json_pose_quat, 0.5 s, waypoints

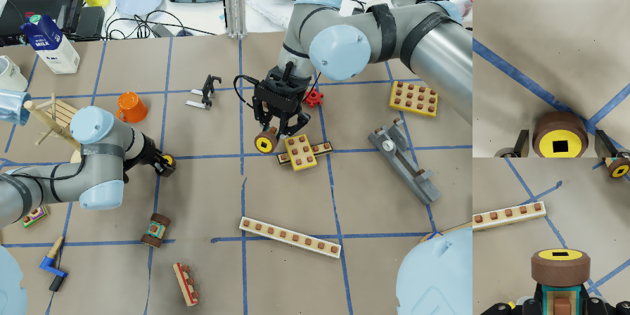R 519 -75 167, -39 26 -88, 53 85 2, 32. L 534 218 18, 16 -20 -97, 77 63 0, 65. Camera 177 -20 802, 42 4 -91, -2 -100 -5
{"right": {"position": [0.519, -0.075, 0.167], "rotation": [0.230, -0.264, -0.934, -0.074], "gripper": 0.032}, "left": {"position": [0.534, 0.218, 0.018], "rotation": [0.118, 0.424, 0.896, -0.057], "gripper": 0.065}}

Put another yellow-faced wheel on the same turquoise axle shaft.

{"right": {"position": [0.520, -0.075, 0.168], "gripper": 0.001}, "left": {"position": [0.533, 0.217, 0.013], "rotation": [0.117, 0.425, 0.896, -0.056], "gripper": 0.066}}
